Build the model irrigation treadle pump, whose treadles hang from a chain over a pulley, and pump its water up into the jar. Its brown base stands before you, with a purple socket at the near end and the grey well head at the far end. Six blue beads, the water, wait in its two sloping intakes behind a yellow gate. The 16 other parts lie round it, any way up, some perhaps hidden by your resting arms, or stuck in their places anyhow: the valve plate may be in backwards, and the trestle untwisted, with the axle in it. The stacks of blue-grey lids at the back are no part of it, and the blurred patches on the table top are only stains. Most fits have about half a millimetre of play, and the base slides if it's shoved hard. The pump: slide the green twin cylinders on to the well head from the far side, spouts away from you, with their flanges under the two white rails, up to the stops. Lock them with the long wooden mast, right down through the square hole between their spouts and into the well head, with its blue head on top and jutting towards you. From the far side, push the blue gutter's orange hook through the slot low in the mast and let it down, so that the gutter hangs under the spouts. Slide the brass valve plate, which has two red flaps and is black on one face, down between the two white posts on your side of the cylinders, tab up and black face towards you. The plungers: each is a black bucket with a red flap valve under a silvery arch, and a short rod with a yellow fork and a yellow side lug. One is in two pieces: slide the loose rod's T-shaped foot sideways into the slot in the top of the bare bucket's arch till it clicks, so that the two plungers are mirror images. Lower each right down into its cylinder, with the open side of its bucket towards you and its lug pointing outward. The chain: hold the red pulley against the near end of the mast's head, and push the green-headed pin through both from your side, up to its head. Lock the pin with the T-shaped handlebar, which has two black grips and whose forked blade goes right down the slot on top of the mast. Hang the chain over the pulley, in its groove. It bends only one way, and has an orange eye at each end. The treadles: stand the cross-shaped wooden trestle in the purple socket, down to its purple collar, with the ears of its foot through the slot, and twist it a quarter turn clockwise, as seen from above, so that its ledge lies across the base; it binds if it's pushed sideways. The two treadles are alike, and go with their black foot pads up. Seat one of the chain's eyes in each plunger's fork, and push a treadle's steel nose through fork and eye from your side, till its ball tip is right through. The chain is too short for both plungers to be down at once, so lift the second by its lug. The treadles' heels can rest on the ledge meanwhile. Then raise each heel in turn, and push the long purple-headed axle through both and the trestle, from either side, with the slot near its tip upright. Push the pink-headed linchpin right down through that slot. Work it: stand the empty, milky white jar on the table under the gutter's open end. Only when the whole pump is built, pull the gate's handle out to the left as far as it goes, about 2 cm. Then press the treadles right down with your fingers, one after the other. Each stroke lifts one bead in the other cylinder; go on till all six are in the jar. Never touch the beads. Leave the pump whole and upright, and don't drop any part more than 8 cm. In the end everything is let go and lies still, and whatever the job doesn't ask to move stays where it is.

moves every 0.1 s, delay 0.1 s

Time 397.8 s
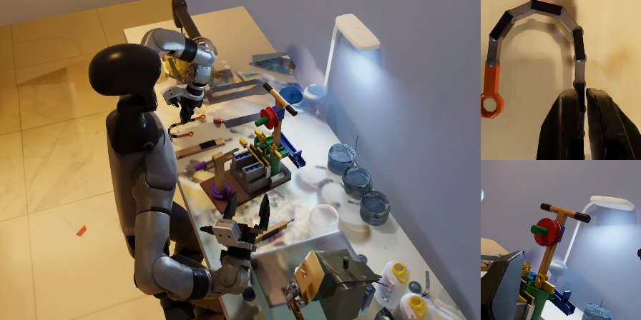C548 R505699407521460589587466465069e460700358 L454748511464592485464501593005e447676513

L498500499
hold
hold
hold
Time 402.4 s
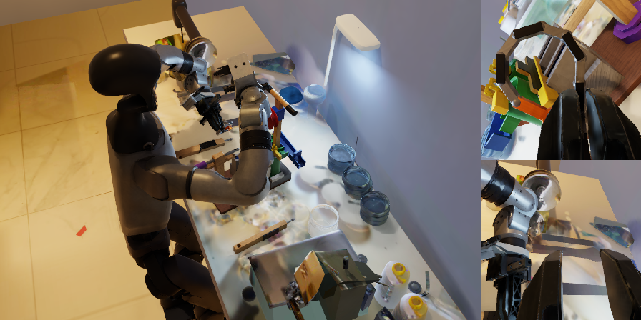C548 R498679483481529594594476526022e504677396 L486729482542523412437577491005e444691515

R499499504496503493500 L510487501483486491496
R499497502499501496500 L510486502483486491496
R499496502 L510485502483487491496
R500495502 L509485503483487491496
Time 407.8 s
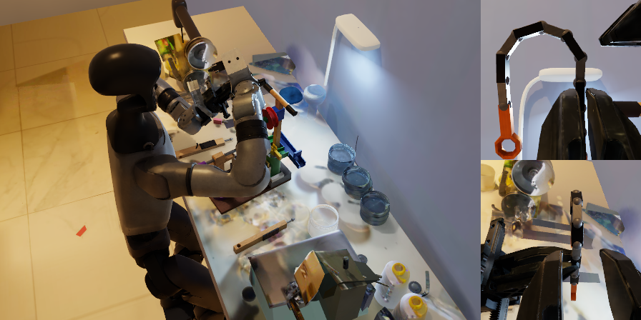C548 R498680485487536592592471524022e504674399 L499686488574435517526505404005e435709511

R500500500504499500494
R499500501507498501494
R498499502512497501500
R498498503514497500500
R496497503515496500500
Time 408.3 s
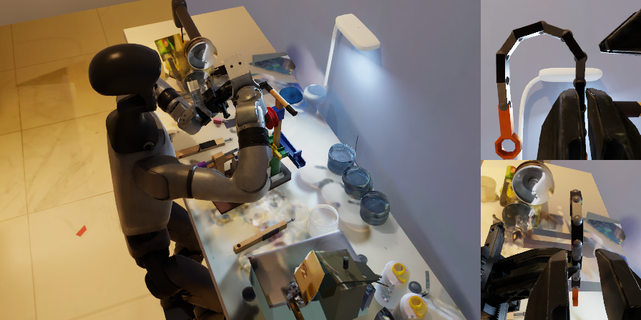C548 R498681485485528595593472523017e505678398 L499686488574435517526505404005e435709511

R495496503516495499500
R496496502516495500500
R495496502516495500500
R494496502515495500500
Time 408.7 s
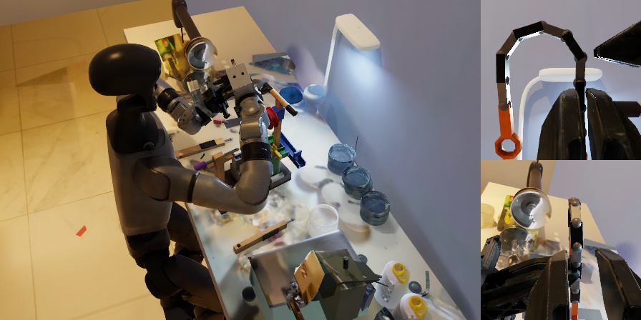C548 R498681486481511598593471522017e505687397 L499686488574435517526505404005e435709511

R495496502515496499500
R497497502515496499500
R496498501515496500500
R496498502512497500500
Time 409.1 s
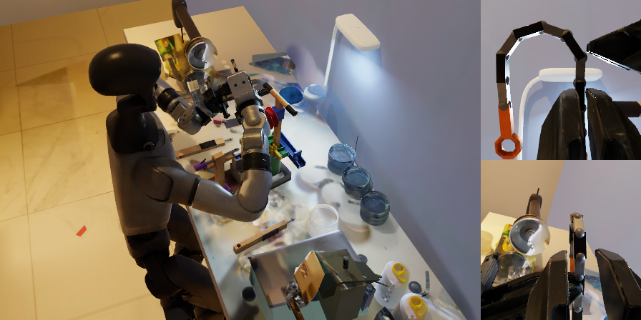C548 R497681487477493597593469520017e504695398 L499686488574435517526505404005e435709511

R495498503509497499500
R494498505505498499500
R495499506
R495499507
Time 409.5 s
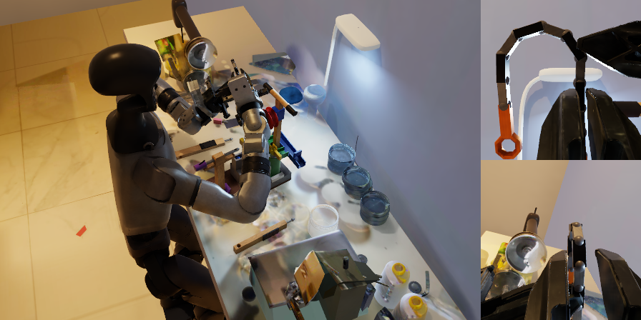C548 R497680489475483595593468518017e503699400 L499686488574435517526505404005e435709511

R495499505
R496500503
R497501501
R496500500
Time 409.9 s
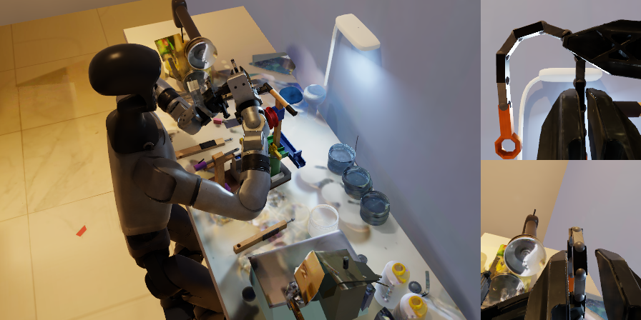C548 R497680490476482595593468518017e503699402 L499686488574435517526505404005e435709511

R496500500
R496500500
R495500500
R495500500
R495500500
R495500499
R495500499
R496500499
R497500500
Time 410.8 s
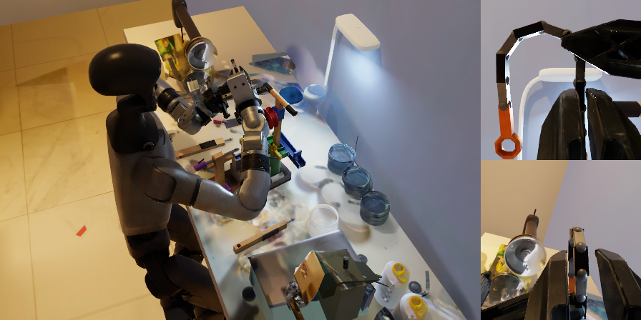C548 R496680491475482595593468518017e503699402 L499686488574435517526505404005e435709511

R497500500
R497500500
R497500500
R497500500
R497500499
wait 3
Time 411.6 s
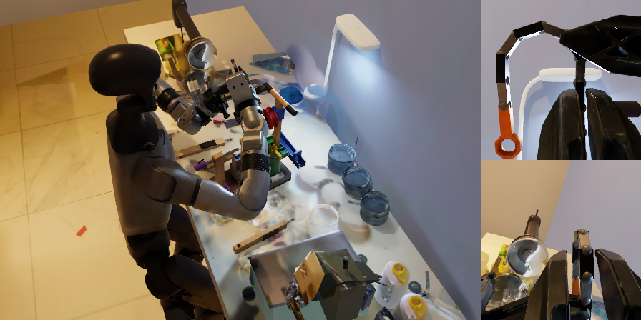C548 R495679490474483595593467519017e503699402 L499686488574435517526505404005e435709511

hold
R502501500
R503501501
R503500501500500500483
R501500500500500500483
R500499500500499500492
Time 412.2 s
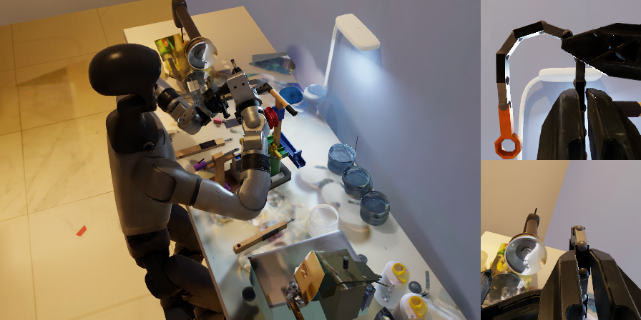C548 R496680491475483595593467519008e503699402 L499686488574435517526505404005e435709511

R499499500500499500493
R500499500500499500493
hold
hold
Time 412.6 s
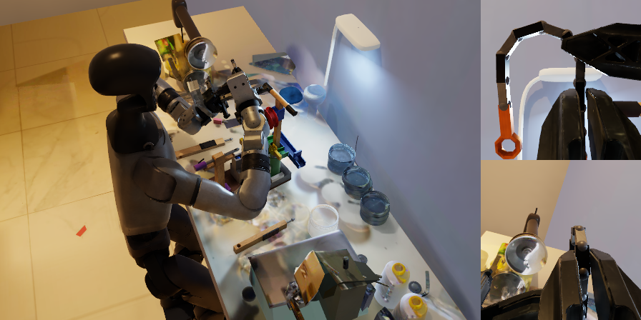C548 R496680491475483595593467519008e503699402 L499686488574435517526505404005e435709511

hold
hold
L500500500499499500514
L500500500499499500513
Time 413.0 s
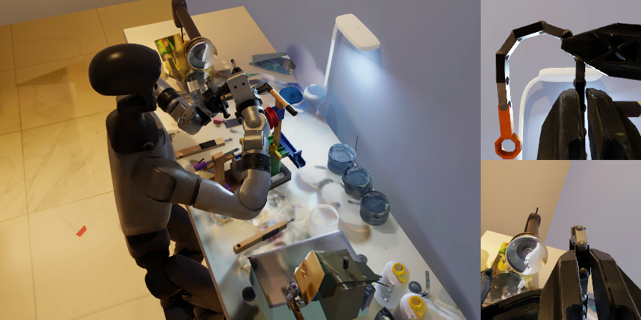C548 R496680491474484595592467520008e504699402 L499686488574435517526505404006e435709511

L500500500500500500509
hold
hold
hold
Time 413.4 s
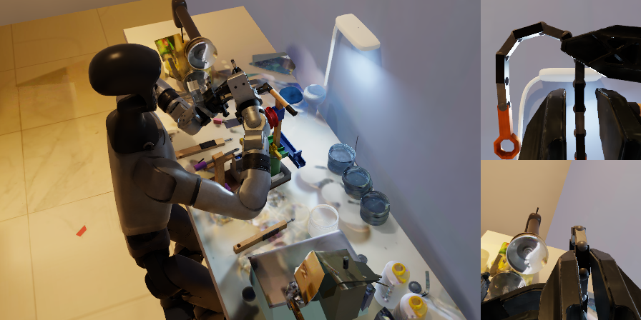C548 R496680491474484595592467520008e504699402 L499686488574435518526504404016e435710511

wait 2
L493507499
L486513498
R504494495497499501493 L484514495501502501523
R509489490494498501493 L486512494501505502523
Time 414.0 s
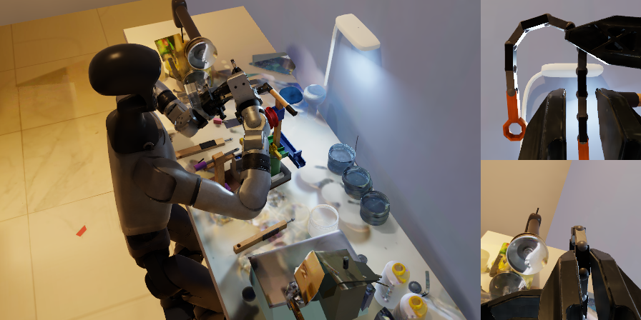C548 R496680490474484595592467520008e504698401 L496689488574435518527504404022e433710511

R514484485489497503493 L494508495501510504512e487494502
R517482482487497504493 L500505496501515506500e490488504
R518483481486496505493 L506503498502518507500
R518486481487496506493 L507503499501519509500
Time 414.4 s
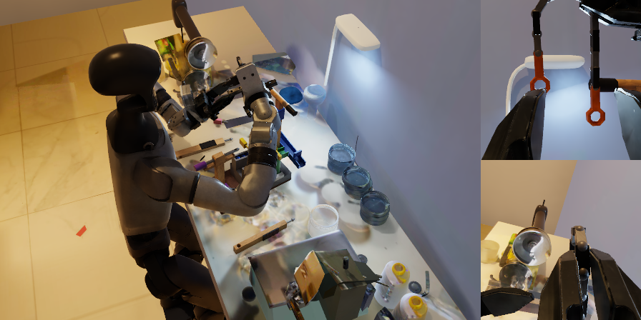C548 R501673485470495595592471527008e505690398 L494692486579439506513508401040e429707512

R518493482487497506493 L507504500500519510500
R519498482487497505493 L507505501500518510500
R518502482487497505493 L507505501500518510500
R519503482487497505493 L507506501500518510500
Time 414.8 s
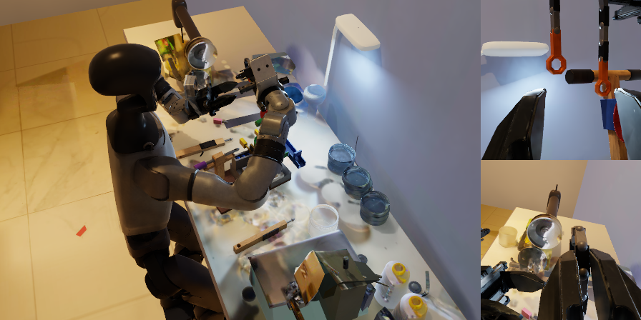C548 R506670479465507593591479536008e505682397 L497692485584448483488512401040e429699514

R519504481487497505493 L507506502500517510500
R520504481487498505492 L507507503500517511500
R521505481486499504493 L507507503500517511500
R520505482487499504493 L507507504500515510500
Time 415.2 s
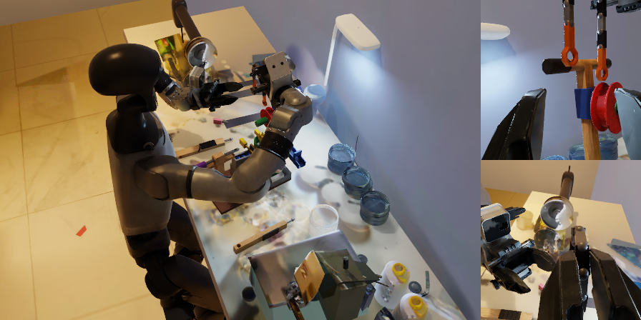C548 R511669473459518589589489543008e504676398 L499693484582458462463512408040e430693515

R515506487490500503493 L506506505500510508500
R513507489491500503493 L506506505501508507500
R511505490492499503492 L505506503501509507500
R511504490493500502493 L505505503501509506500
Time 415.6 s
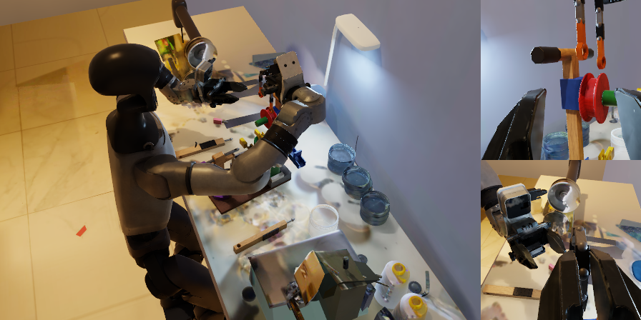C548 R515669469456527586588496547008e504672400 L501695483578465448448509415040e430691515

R510505492494501502493 L504504504501506505500
R507504495496501501493 L505503504501508506500
R504503497 L506503502502512507500
R503503498 L506502503501510506500
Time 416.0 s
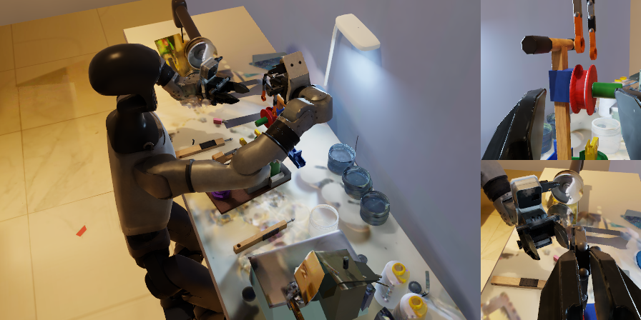C548 R517670467455530584588499548008e504670402 L502696483573471438437506423040e431690515

R502503498 L506502504501510506500
R502503498 L506502502501511506500
R502503499 L506501503501510506500
R502503498 L505502503501509506500
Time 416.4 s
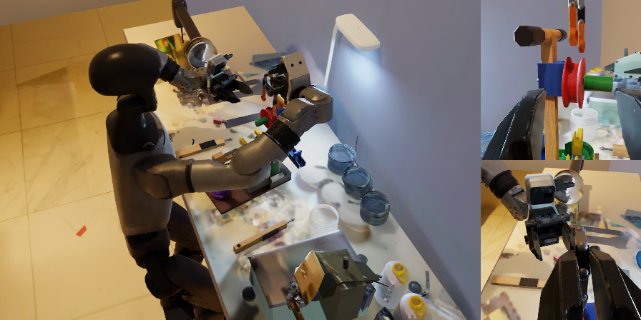C548 R517670467455530584588499548008e504670403 L503697483564477427425502434040e433689515

R502503498 L504500503501505503500
R502503499 L504499503
R503503499 L502498503
R503503499 L502497503
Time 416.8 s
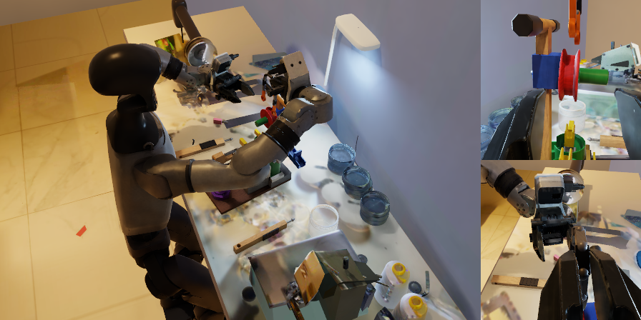C548 R517670467455530584588499548008e504670402 L504698483560481422421500439040e435690515

R503503499 L502496503
R502503498 L503496503
R502503498 L503497503
R501502499 L502497503
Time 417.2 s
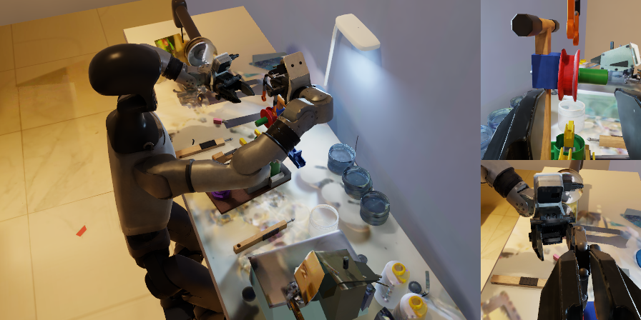C548 R518670467455530584588499547008e504670403 L504698483560481422421499439040e435690515

R501502499 L502496503
R501502499 L502496503
R501501499 L502497503
R502501499 L502497503
R502501499 L502497503
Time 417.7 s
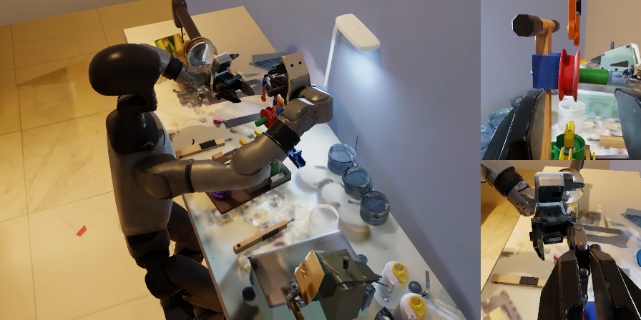C548 R517670467455530584588499548008e504670403 L504698483560481422421500439040e435690515

R502502499 L502497503
R502502499 L502497503
R501502499 L502497502
R502502499 L501498501
R501501499
R502502499
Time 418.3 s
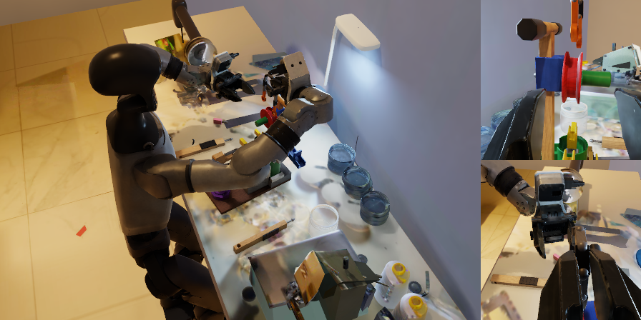C548 R518670467455530584588499547008e504671402 L504697484560480423421500438040e435690515

R501502499
R502502499
R502502499
R502502499
R501502499
R501502499
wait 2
R501503499500501499493
R501504500501502498493
R500505500501502498493
R498503501502501498493
R497505501
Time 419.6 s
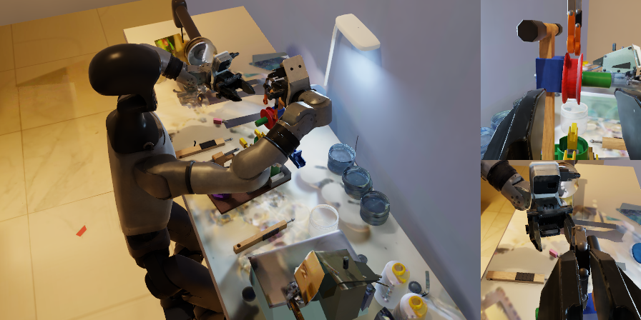C548 R518672466458532585589498545008e504672400 L504697484560480423421500438040e435690515

R498508501
R498509501
R499509501
R499508500
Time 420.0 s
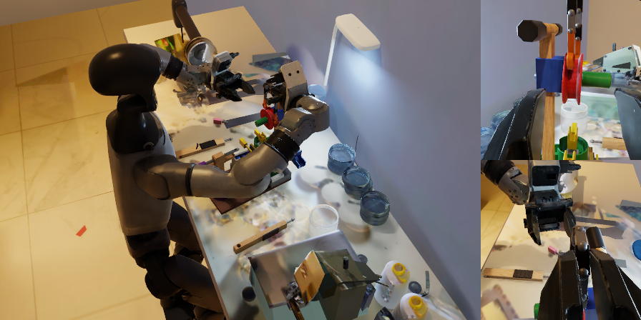C548 R518676467458532585589498545008e504674399 L504697484560480423421500438040e435690515

R499508500
R499510500
R499513501
R499514501
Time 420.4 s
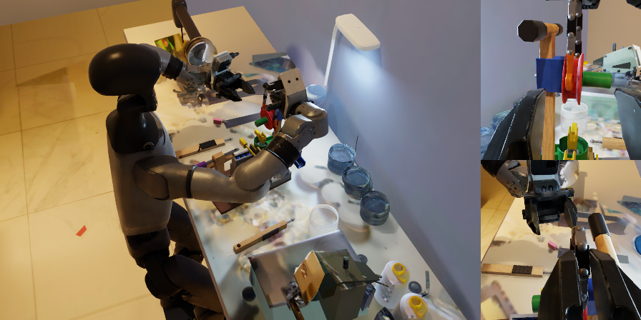C548 R518681467458532585589498545008e504677397 L504697484560480423421500438040e435690515

R499515501
R500514500
R500512499
R500507499
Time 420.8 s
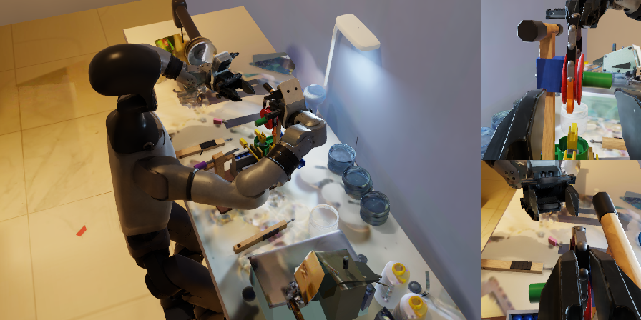C548 R518687467458531585589498545008e505681396 L504697484560480423421500438040e435690515

R501506499
R501506499
R501507499
R501507499
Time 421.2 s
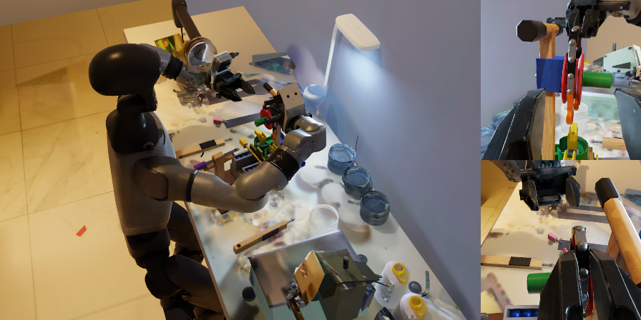C548 R518690466458531585589498545008e504683395 L504697484560480423421500438040e435690515

R501507499
R501507499
R501505499
R500502500
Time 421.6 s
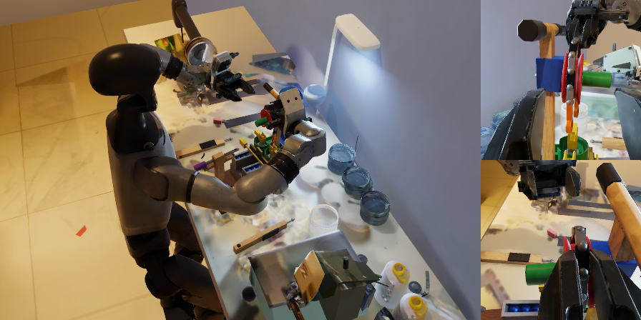C548 R518693466458531585589498545008e504684395 L504697484560480423421500438040e435690515

hold
hold
hold
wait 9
R500500500500500500514
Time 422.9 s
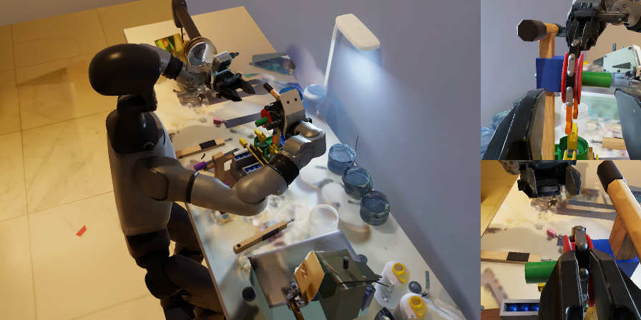C548 R518693466458531585589497545008e504684394 L504697484560480423421500438040e435690515

R500500500500500500506
hold
hold
R503493494
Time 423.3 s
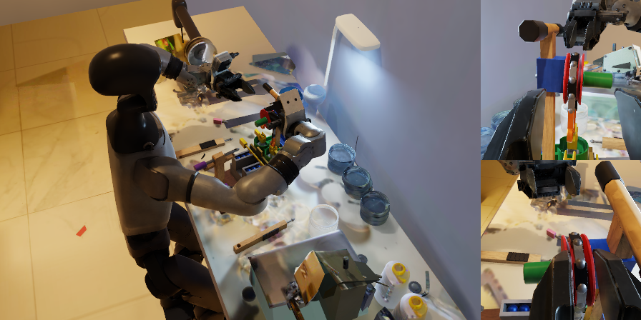C548 R518693466458531585589497545014e504684394 L504697484560480423421500438040e435690515

R506486487
R501482488499498498500 L503504498502501502482
R495482493499496496500 L505508496505502504482
R482484500499491491500 L507514494508503506491
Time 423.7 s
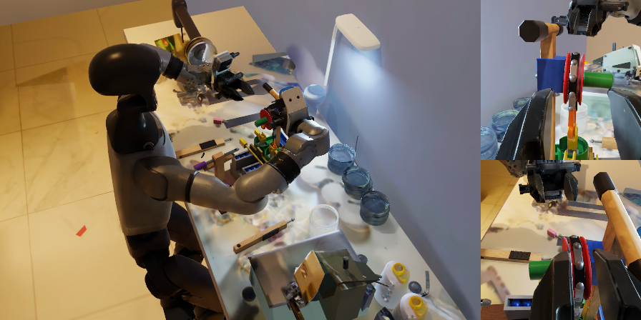C548 R519689463457532585588495546014e504682394 L505697483560481422421500439027e436690515

R473485505499487488500 L508518492510504507500
R468483504498485485500 L509520492511504508500
R467482501498485484500 L509521492511504508500
R467483495498485484509 L508521492511504509500
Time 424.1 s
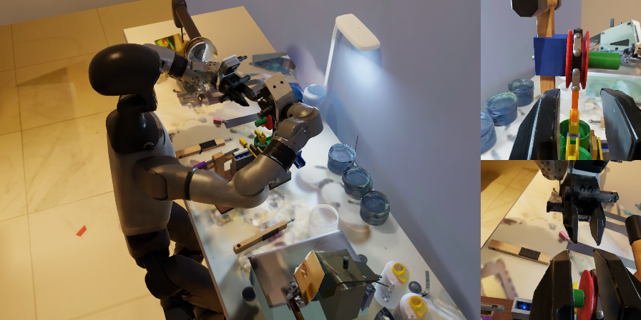C548 R509682464450539577578482560014e504677395 L508701481557494418418501443023e438690515

R468484490497485484509 L508521492511504509500
R472484486496486484516 L507519494510504508500
R476485484496487484512 L507518495509503507500
R488495486495489483522 L504512497506502504500
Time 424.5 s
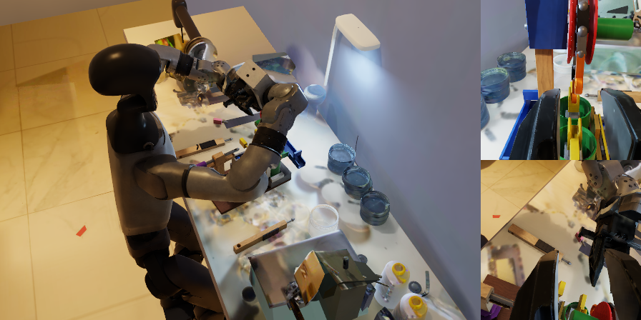C548 R498675461446552566560469574029e502671394 L511707478553510416415500447023e442690515

R497505490495490482517e495486499 L502507498503501502500
R503519494493490482509e497491502 L500503499
R505531496491490484500
R504539497489488486500
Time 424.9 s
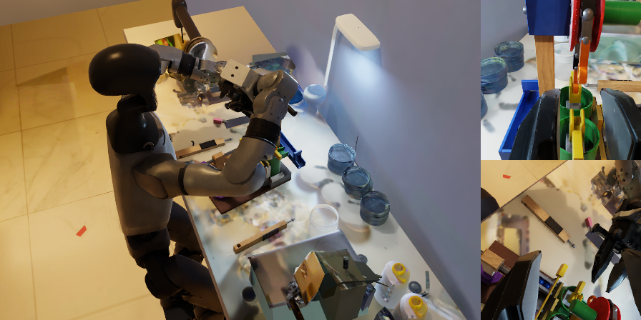C548 R495677457451567555541462583049e501666394 L511709478552514416415500448023e443690515

R502540497488487486500
R501538496487486486500
R500537495487486487500e501497510
R498536493488485488500e500496510
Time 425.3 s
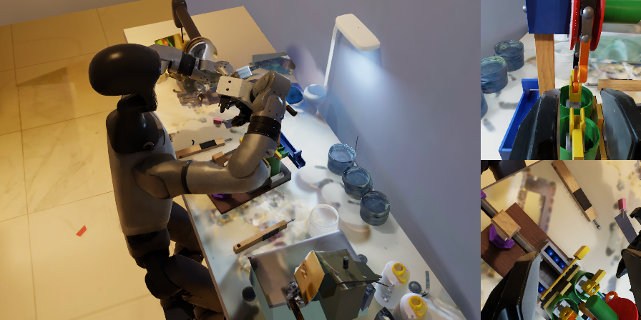C548 R495690457456582537519469593049e502668398 L511710478552514416415500448023e443690515

R498536492488484489500
R497535491488483490500
R497533491489483490500
R497530489489484491500e499496511
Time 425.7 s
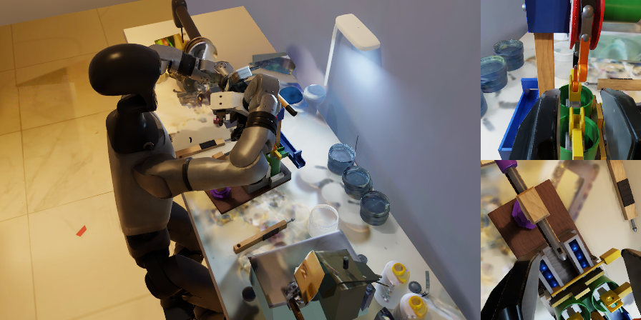C548 R493702454462591516495480598049e502667402 L511710478552514416415500448023e443690515

R497529489489483491500e498493512
R497528490491483492500
R496526492493484494500
R498518495496489496500
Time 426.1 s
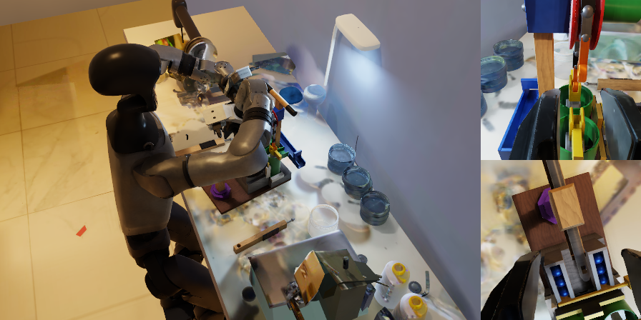C548 R491712451471596499471493595049e502666406 L511710478552514416415500448023e443690515

R498515497497491497500e497494509
R498513498498492497500e496491509
R498513497497493498500
R498512497497494499500
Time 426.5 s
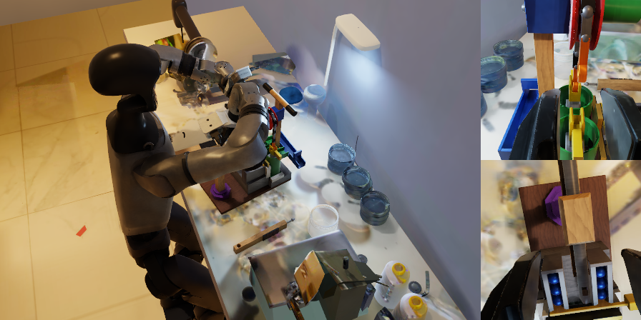C548 R490716450476597493458497591049e502665409 L511710478552514416415500448023e443690515

R499508498498496499500
R500507498499497499500e497493505
R500507498499497499500e496492505
R500507497498497499500
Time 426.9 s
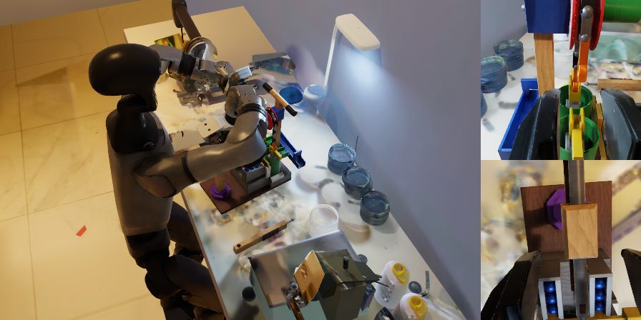C548 R489719450478597490452498588049e501664411 L511710478552514416415500448023e443690515

R499508498498497500500
R500506499
R501504499
R502503498
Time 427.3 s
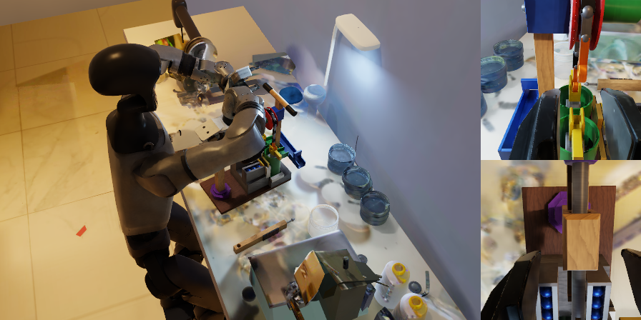C548 R488720450479597488448499585049e501663413 L511710478552514416415500448023e443690515

R502502499
R503502499e498497501
R503502499
R502502499
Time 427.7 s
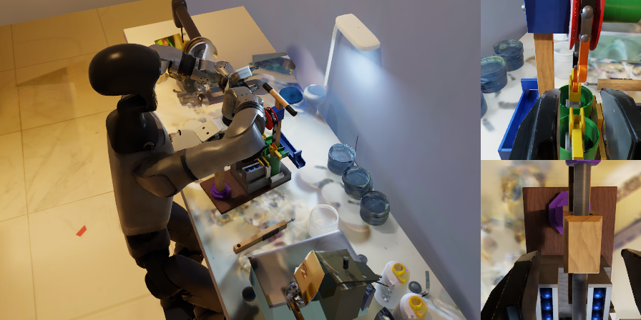C548 R488721450480597488447500585049e500663413 L511710478552514416415500448023e443690515

R502501500
hold
hold
R502500500
R502501500
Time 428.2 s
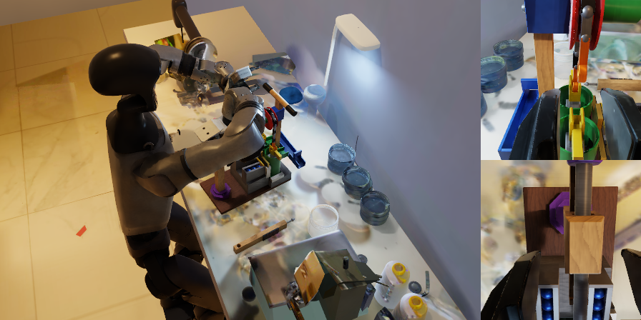C548 R488721450479597488448500585049e500663413 L511710478552514416415500448023e443690515

hold
hold
hold
hold
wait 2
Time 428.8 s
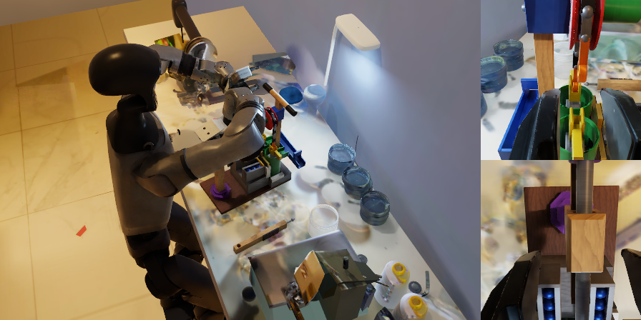C548 R488721449479597487448500586049e500663413 L511710478552514416415500448023e443690515

hold
hold
L498500504500500500514
L497499506500500500514
L496498508500500500507
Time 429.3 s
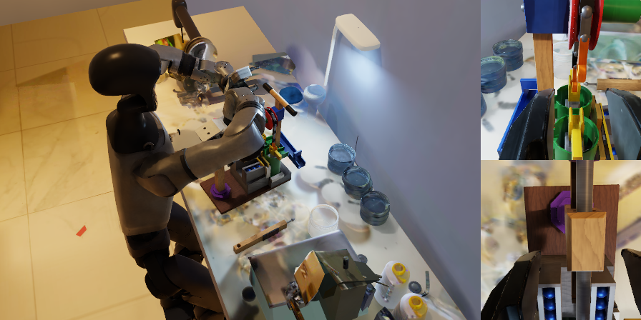C548 R488721449479597487449500586049e500663413 L511710478551514415414500448032e443690515

L497498509
L497498509
L498498508
L498498508
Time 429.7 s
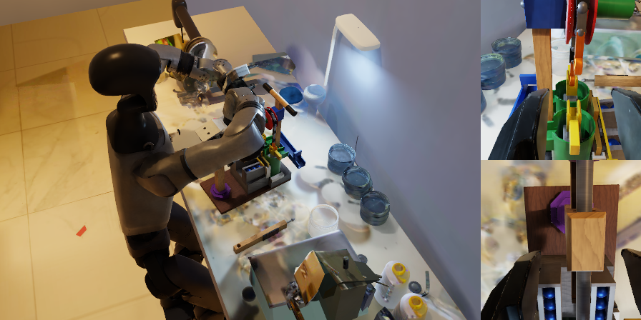C548 R488721450479597487449500586049e500663413 L510710479550515415414500449036e442689515

L498498508
L499498506
L500498505
L500498503
